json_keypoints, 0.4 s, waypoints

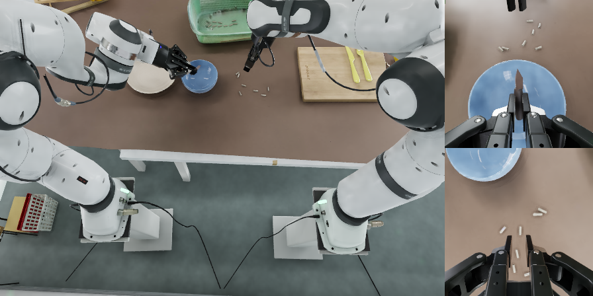R 439 -67 95, -15 28 -95, 93 -30 -24, 21. L 417 126 88, 7 -76 -65, -100 -10 0, 11. Camera -199 -11 923, 37 2 -93, 5 -100 0
{"right": {"points": [457.5, -101.1, 208.5, 420.4, -61.4, 99.6, 458.0, -73.5, 90.0]}, "left": {"points": [408.5, 217.1, 165.7, 401.5, 124.4, 88.3, 432.2, 127.3, 88.2]}}

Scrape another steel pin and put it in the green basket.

{"right": {"points": [444.0, -93.8, 197.8, 409.5, -61.9, 85.6, 446.6, -75.0, 77.7]}, "left": {"points": [408.3, 217.0, 165.7, 406.9, 124.9, 88.3, 426.8, 126.8, 88.2]}}
